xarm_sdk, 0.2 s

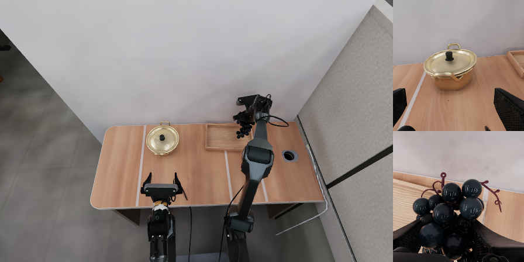R 478 -238 134, 32 8 -94, 19 -98 -2, 51. L 180 155 145, 96 4 -26, 1 -100 -9, 100. Camera -139 18 981, 55 -1 -84, -1 -100 0
right.set_servo_cartesian([478.4, -237.6, 133.6, -178.8, -19.4, 10.3])
right.set_gripper_position(434)
left.set_servo_cartesian([179.9, 155.4, 145.1, -160.1, -73.9, -18.4])
left.set_gripper_position(850)

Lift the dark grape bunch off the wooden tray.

right.set_servo_cartesian([470.5, -214.4, 170.5, -176.4, -22.7, 8.3])
right.set_gripper_position(90)
